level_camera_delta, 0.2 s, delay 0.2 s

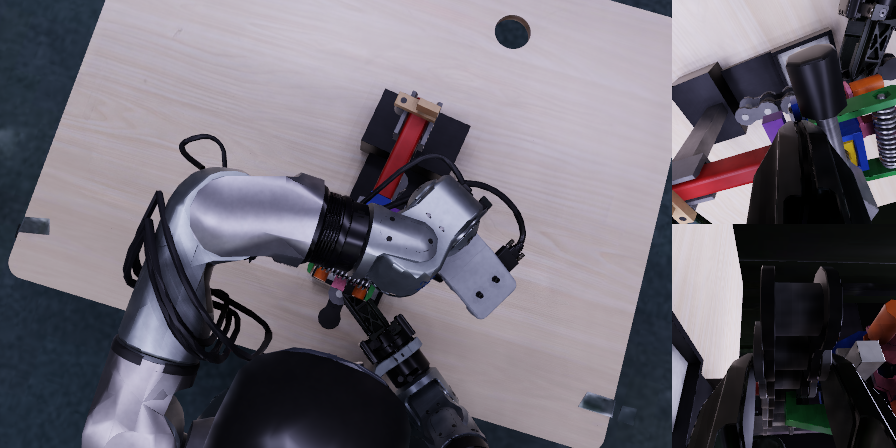R 14 986 94, -59 -2 81, 0 -100 -3, 31. L 84 835 122, -1 100 0, -73 -1 -68, 0. Camera 1082, 0 99 17, 100 0 0

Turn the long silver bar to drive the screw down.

R500500500500500500469 L474500461500499500500
